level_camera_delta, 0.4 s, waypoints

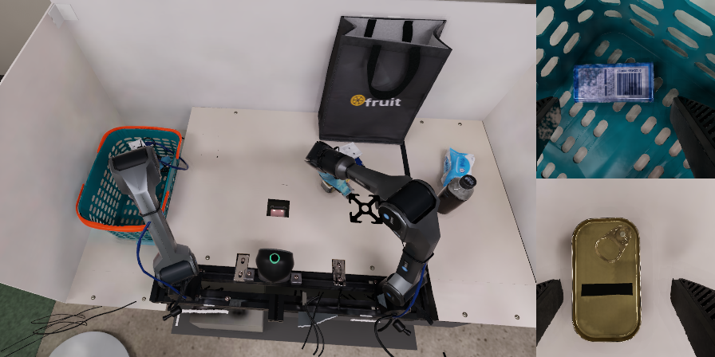R 216 895 513, 34 90 26, 53 5 -85, 92. L -444 1049 626, -34 88 33, 83 12 54, 94. Camera 1093, 0 87 50, 100 0 0

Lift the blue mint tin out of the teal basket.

R505523508499500502501 L491520511501500500501
